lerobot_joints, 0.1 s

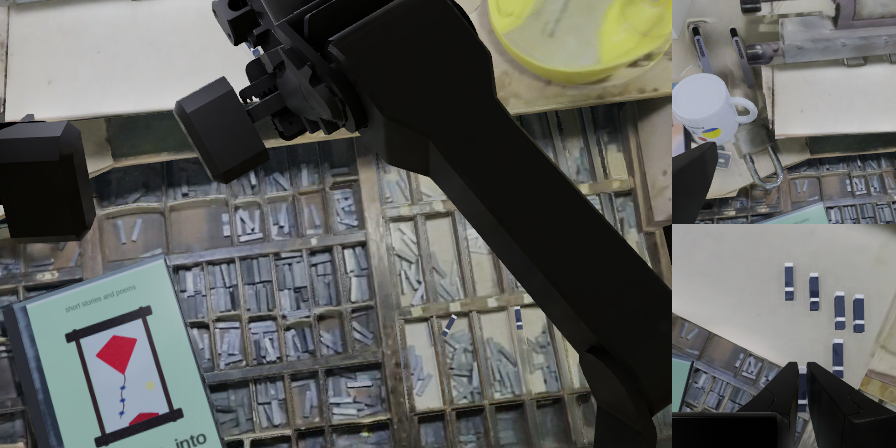R joints 31 116 107 -52 1 1, 436 24 158, 44 23 -87, 49 -87 1, 3. L joints -1 70 74 -45 1 -1, 349 224 276, 76 -2 -65, -1 -100 2, 86. Camera 98 12 797, 33 -2 -94, -5 -100 0
{"right_j1.pos": 30.7, "right_j2.pos": 115.8, "right_j3.pos": 107.0, "right_j4.pos": -51.6, "right_j5.pos": 1.2, "right_j6.pos": 1.0, "right_grip.pos": 3, "left_j1.pos": -0.6, "left_j2.pos": 69.5, "left_j3.pos": 73.6, "left_j4.pos": -44.7, "left_j5.pos": 0.6, "left_j6.pos": -0.8, "left_grip.pos": 100}

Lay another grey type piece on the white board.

{"right_j1.pos": 30.4, "right_j2.pos": 122.4, "right_j3.pos": 118.2, "right_j4.pos": -58.8, "right_j5.pos": 1.2, "right_j6.pos": 0.7, "right_grip.pos": 0, "left_j1.pos": -0.6, "left_j2.pos": 69.5, "left_j3.pos": 73.6, "left_j4.pos": -44.7, "left_j5.pos": 0.6, "left_j6.pos": -0.8, "left_grip.pos": 100}
